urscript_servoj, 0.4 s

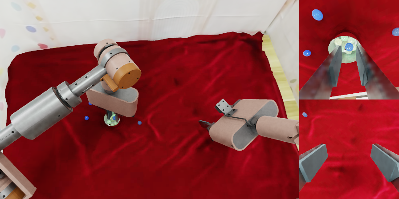R joints 116 -88 -108 -105 19 100 -11, 433 -142 113, 40 30 -87, 61 -79 1, 67. L joints -128 -95 147 -72 -35 107 -35, 465 153 47, -17 8 -98, -38 -92 -1, 21. Camera 258 61 695, 37 -4 -93, -4 -100 2
servoj([2.0290, -1.5283, -1.8853, -1.8334, 0.3363, 1.7391, -0.1977]) # right
rq_move(36) # right
servoj([-2.2426, -1.6599, 2.5657, -1.2507, -0.6105, 1.8699, -0.6036]) # left
rq_move(188) # left

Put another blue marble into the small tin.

rq_move(34) # right
servoj([-2.2902, -1.6799, 2.5472, -1.1991, -0.6236, 1.8738, -0.5788]) # left
rq_move(165) # left
